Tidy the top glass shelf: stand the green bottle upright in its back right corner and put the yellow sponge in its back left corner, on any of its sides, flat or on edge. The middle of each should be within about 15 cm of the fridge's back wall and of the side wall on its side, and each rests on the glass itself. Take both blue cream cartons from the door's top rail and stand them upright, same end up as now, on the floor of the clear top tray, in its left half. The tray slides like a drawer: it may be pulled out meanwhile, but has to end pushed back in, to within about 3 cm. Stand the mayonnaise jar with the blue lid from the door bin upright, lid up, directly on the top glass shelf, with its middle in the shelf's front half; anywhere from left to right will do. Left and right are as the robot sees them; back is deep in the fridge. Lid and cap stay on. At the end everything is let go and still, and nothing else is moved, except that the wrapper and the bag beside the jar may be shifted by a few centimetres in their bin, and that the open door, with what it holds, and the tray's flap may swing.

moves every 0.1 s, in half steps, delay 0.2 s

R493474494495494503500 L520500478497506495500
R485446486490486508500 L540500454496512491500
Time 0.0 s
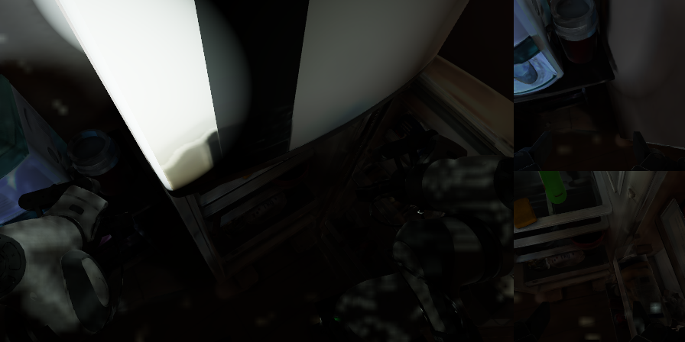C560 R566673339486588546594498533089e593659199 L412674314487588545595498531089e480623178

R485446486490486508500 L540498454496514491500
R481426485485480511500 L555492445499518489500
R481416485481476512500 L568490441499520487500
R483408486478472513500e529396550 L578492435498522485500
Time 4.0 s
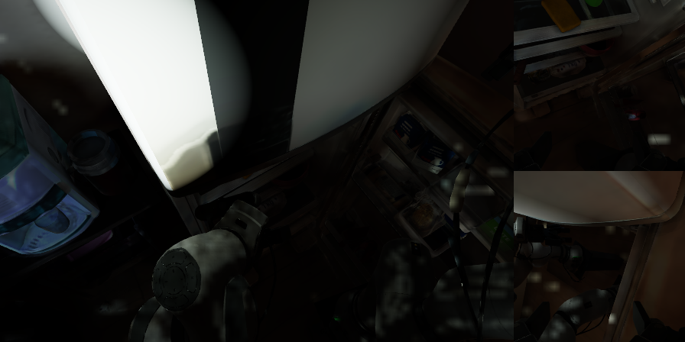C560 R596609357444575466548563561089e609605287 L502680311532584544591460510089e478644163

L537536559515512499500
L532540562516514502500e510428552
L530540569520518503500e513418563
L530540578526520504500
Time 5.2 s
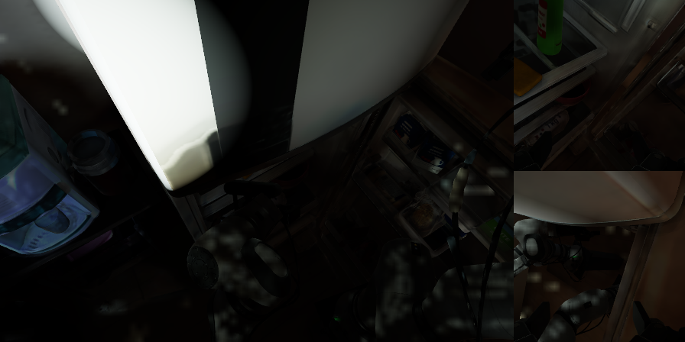C560 R596609357444576466548563561089e609605288 L511696339540566563591468475089e485617188

L505536590529510515500e574494603
L502538593527508515500
L503538596527508515500
L500538599527508515500
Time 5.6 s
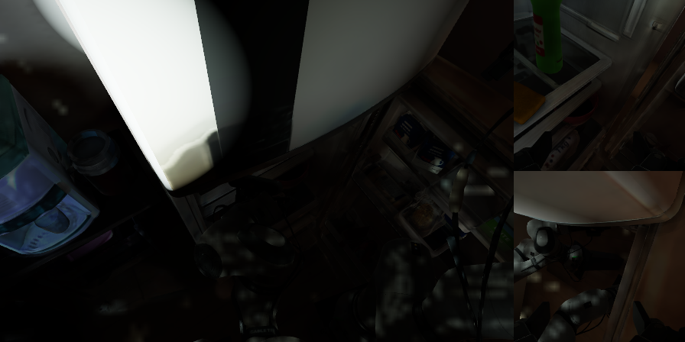C560 R596609357444575466548563561089e609605288 L510703352539560570592481465089e496614204

L502526577520506511500
L495522579518502511500
L492522581518498511500
L490528590520496511500e590584561
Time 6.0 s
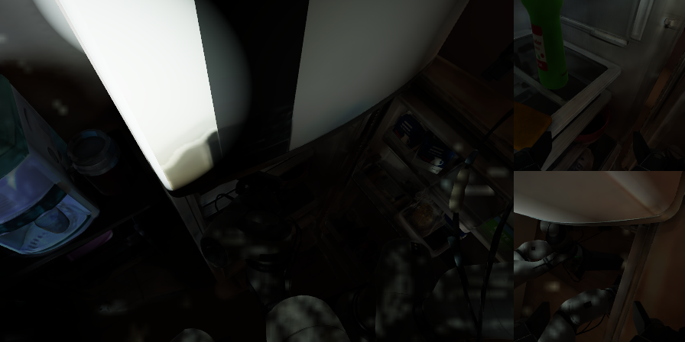C560 R596609357444575466548563561089e609605288 L509710364537554575592490462089e507618217

L492524572516498510500e580580544
L483526576514494512500
L478528581512492511500
L479530585512490509500
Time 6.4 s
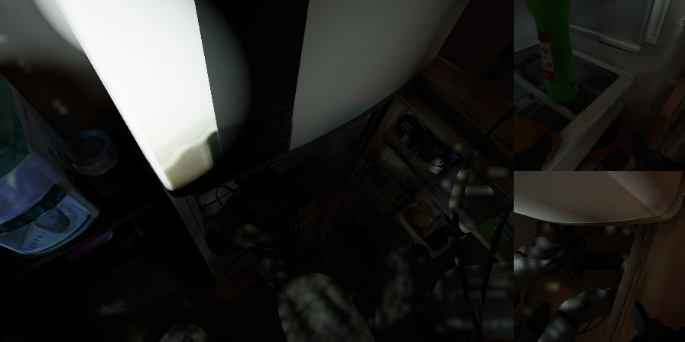C560 R596609357444575466547563561089e609605288 L507713374534550579593495463089e515624227

L482526574511492507500e558586549
L481522567507490506500e551580545
L483520560503490503500
L487518554502488500500
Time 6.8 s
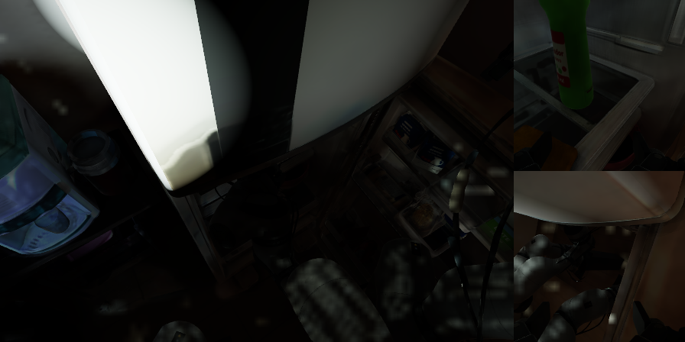C560 R595609357444575466547563561089e609605288 L504717382529548583595499467089e521631233

L488516549500488498500
L488516542500488498500
L491514537500490498500e526554521
L492512533500490498500e525556514
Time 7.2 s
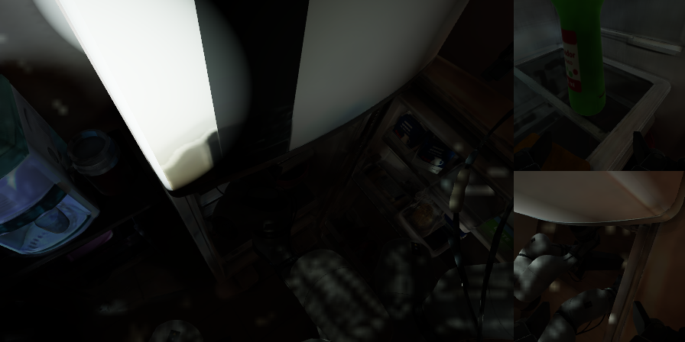C560 R596609357444575466547563561089e609605287 L501719390525547585596501471089e525637239

L493512529500490498500
L493514529500490500500
L491516529500490500500
L494512525500492498500
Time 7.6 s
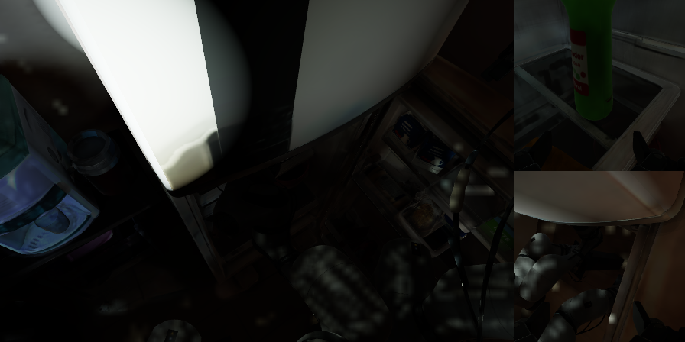C560 R596609357444575466547563561089e609605287 L499720393523547585597501474089e526641241

L495510519500494498500e517540508
L498508516e516536504
L499506512
L501506511
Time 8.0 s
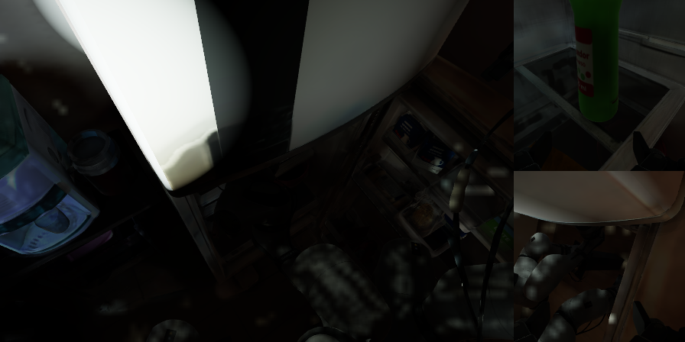C560 R596609357444575466547563561089e609605287 L498721395521547586597501476089e528644243

L502506509
L502506509
L501506506
L501504504
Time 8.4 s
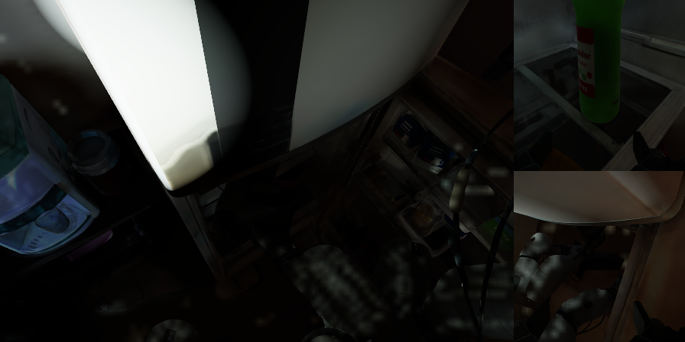C560 R596609357444575466548563561089e609605287 L498721395520547586597500477089e529646243

L499500504
hold
hold
hold
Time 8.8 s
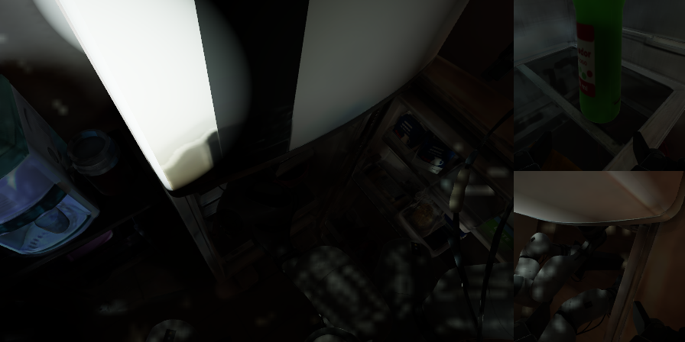C560 R596609357444575466548563561089e609605287 L498722396519547586597501478089e530648243

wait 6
L513502522
L523506547498502500500
L530510571
L525514582e500538566
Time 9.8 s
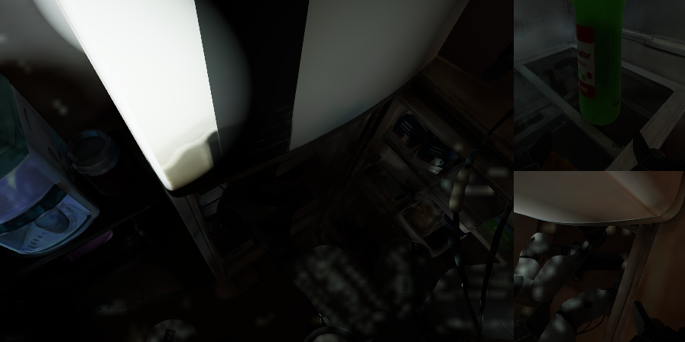C560 R596609357444575466548563561089e609605287 L499721397520547586597500477089e529649244

L512514567e503538554
L508516560
L506520549497498505500
L507520539496498507500
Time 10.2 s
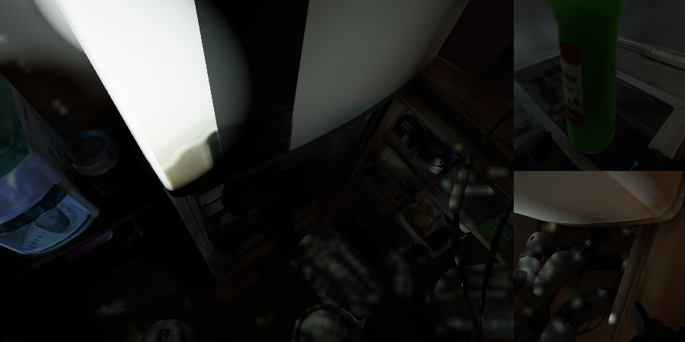C560 R596609357444575466548563561089e609605287 L503721407523546586597498476089e529650251

L505520536496498507500
L503518532496498507500
L502518525499498506500e506540516
L498516518499498506500e508536510
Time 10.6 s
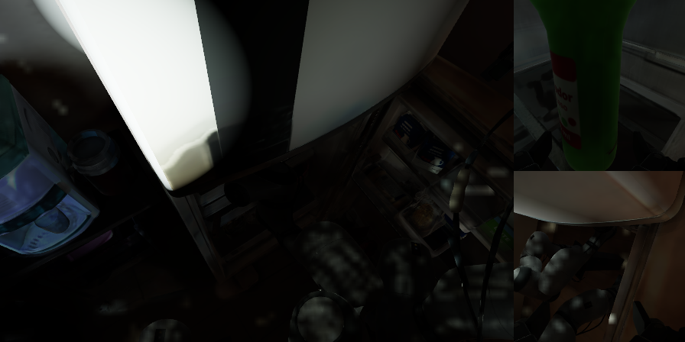C560 R596609357444575466548563561089e609605287 L505722413523546586597498475089e528652256

L496516509497498505500
L497516505497498505460
L497514503497498505460
L497512503497498505460
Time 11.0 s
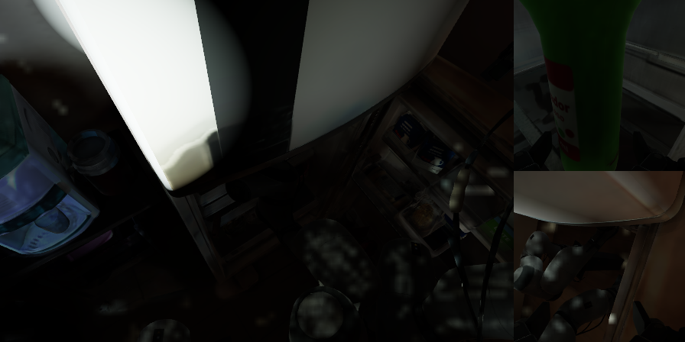C560 R596609357444575466548563561089e609605287 L505722415523546586597498475089e528654258

L495510503499498506460
L500508502499498504460
L500508500500500502460
L498508500500500502460
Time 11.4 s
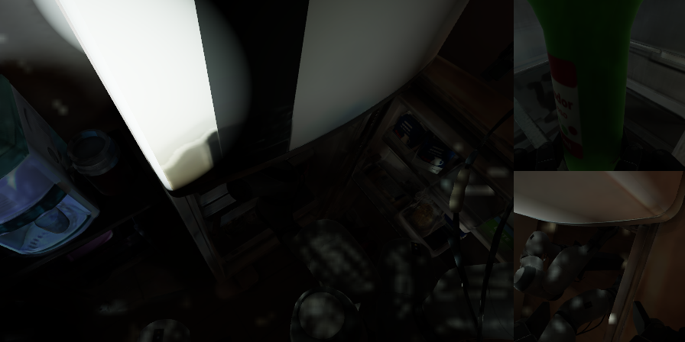C560 R596609357444575466548563561089e609605287 L505723416521547586597499476059e529656258

L499508498500500502460
L499508498
L499508498
L499508496
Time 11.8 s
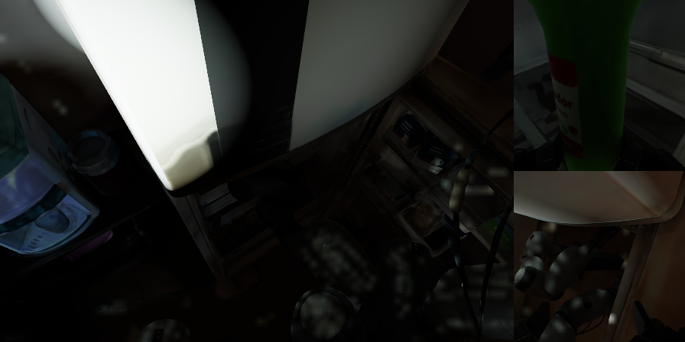C560 R596609357444575466548563561089e609605287 L505723416521547586597500477058e529656258

L499508496
L499494496
L499480496
L499482496
L497482495
L497482495
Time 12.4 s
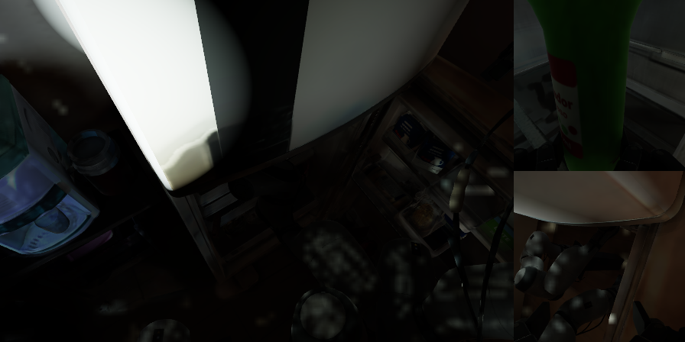C560 R596609357444575466548563561089e609605287 L505723416520548586597500476058e529657258

L497482495
L497482495
L497482495
L497482495
L497482495
L499482496
L501482496
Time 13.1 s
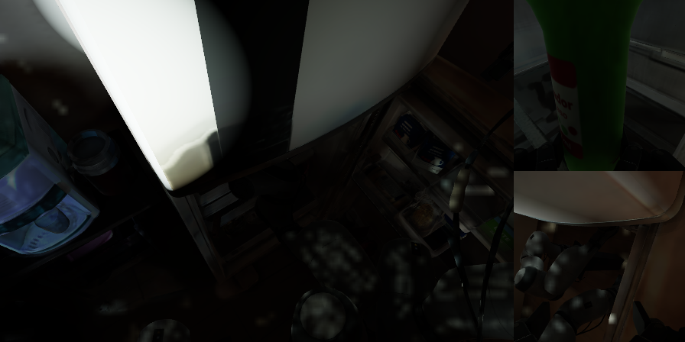C560 R596609357444575466548563561089e609605287 L505722416520548585597501476058e529657258

L503484497
L505486497
L505490497
L504494499
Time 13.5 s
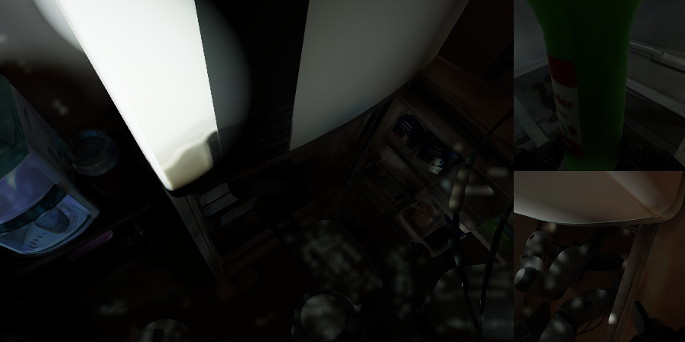C560 R596609357444575466548563561089e609605287 L504721416520548586597501477058e529656258

hold
hold
hold
hold
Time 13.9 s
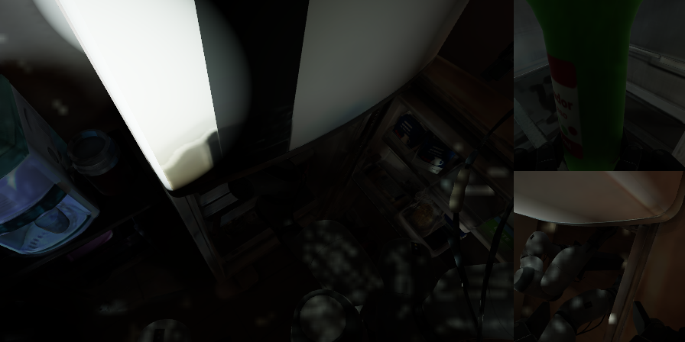C560 R596609357444575466548563561089e609605287 L505720416520548586597500477058e529655257

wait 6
L498504516
L495504530
L493506552502500500490
L492506574502498499490
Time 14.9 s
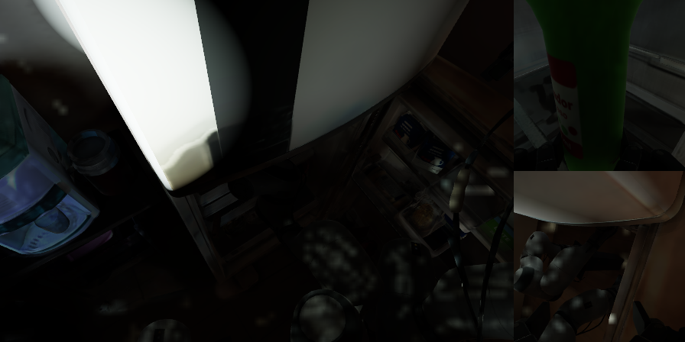C560 R596609357444575466548563561089e609605287 L505720416520548586597500477058e528655258

L492506593504496499490
L489510604506496499490
L489514611508492500490e482584582
L489518611510490500490e480596582
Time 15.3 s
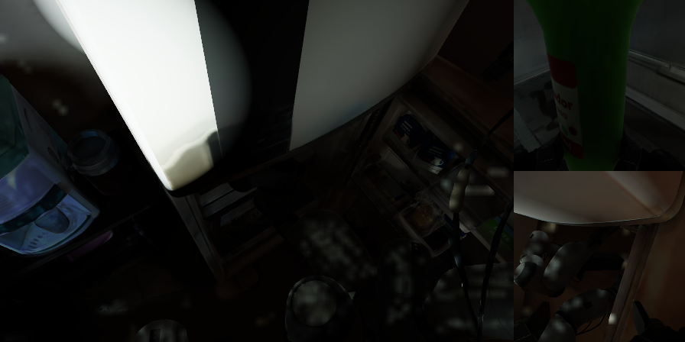C560 R596609357444575466548563561089e609605287 L504719424521546586597499477058e526656264

L492524609508488500490
L496530606504486499490
L498532600500486498490
L498532590499488498490
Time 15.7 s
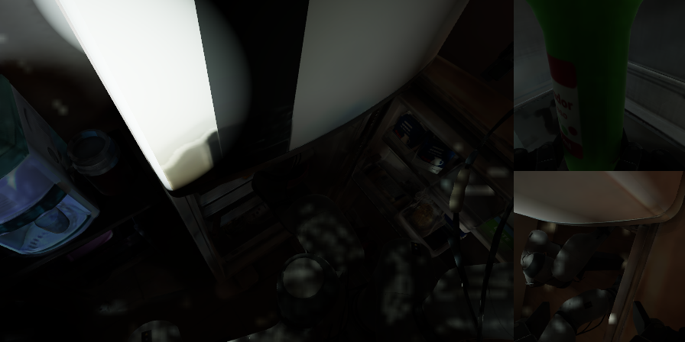C560 R596609357444575466548563561089e609605287 L501717436518543589598501480058e523661273

L499528570499490498490
L500526560497492497490
L502526550497492497490
L504528542497492497490
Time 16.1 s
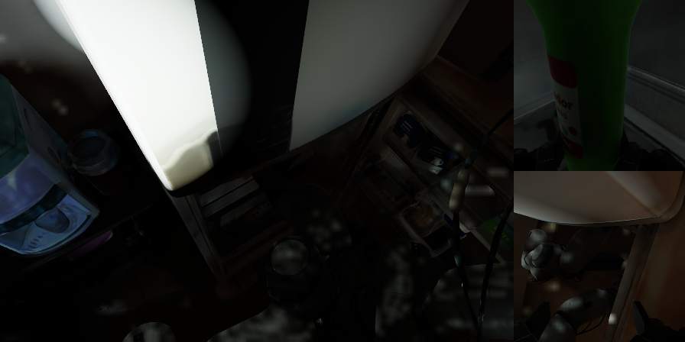C560 R596609357444575466548563561089e609605287 L500718448513542590599502485058e518667284

L503528538497492497490
L502530533497492497490e468522537
L501532529495494497490e471520534
L501536523495494495490
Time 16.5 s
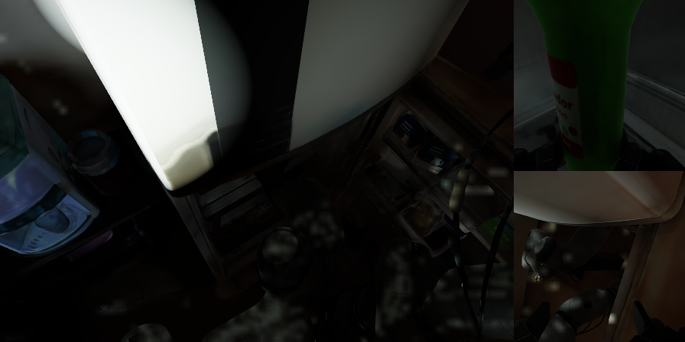C560 R596609357444575466548563561089e609605287 L500718453511543590599502487058e514669288

L502536517495496495490
L503538511495496495490
L504542507493496494490
L505538505495496495490
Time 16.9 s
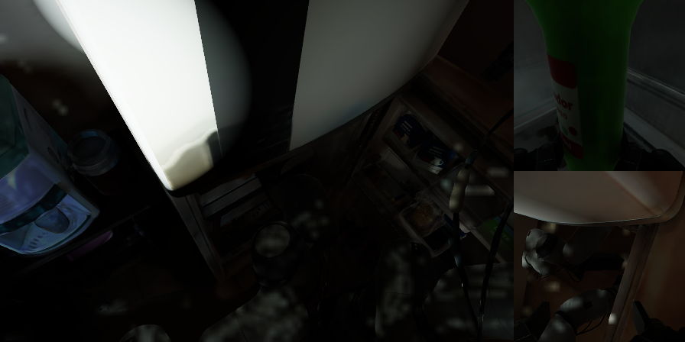C560 R596609357444575466548563561089e609605287 L499719456509544589599502488058e512669291

L503534505495496495490
L501530504497496495530
L501528504497496495530
L501528504497496495530
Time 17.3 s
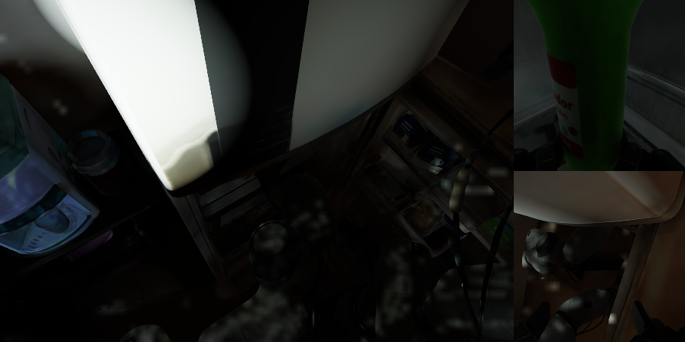C560 R596609357444575466548563561089e609605287 L500721456509545589599502488058e511670291

L501530504497496495523
L501534502495498497514
L500534502496498499505
L498528500
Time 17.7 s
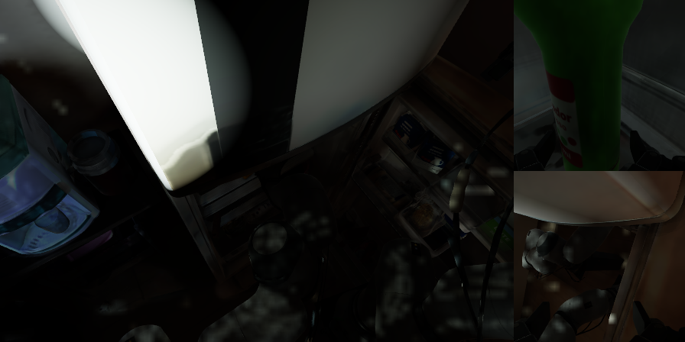C560 R596609357444575466548563561089e609605287 L500720456509545589599501489087e511670292

L498518500
L500508500
hold
L502494500
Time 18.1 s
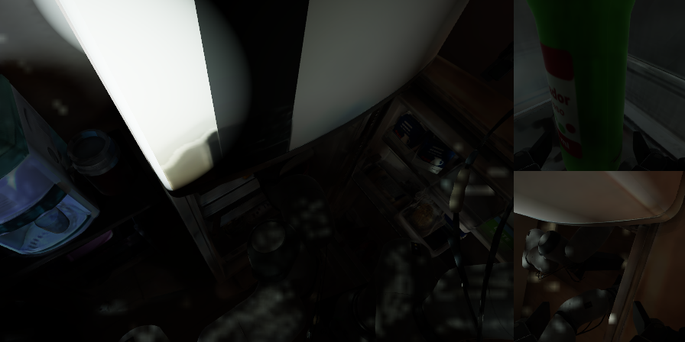C560 R596609357444575466548563561089e609605287 L499725457509546588600500490089e510672292

L500492500
L498494500
L498494500
L498496500
hold
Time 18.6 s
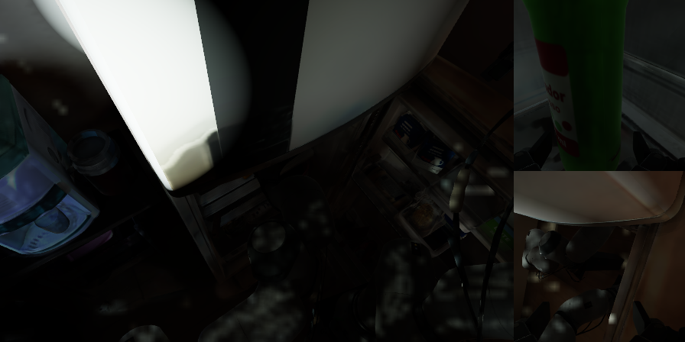C560 R596609357444575466548563561089e609605287 L500725457508546588600500490089e510672293

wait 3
L499500485
L498500473
L495500453
L498500434
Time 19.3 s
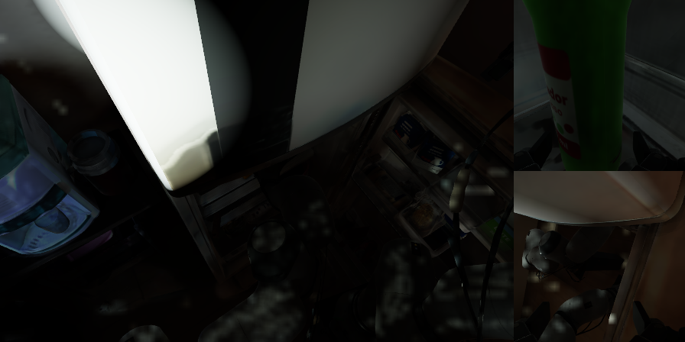C560 R596609357444575466548563561089e609605287 L500724457508546588600501490089e510672293

L499500419
L500498409
L501504397494496501500
L499512388489486503500
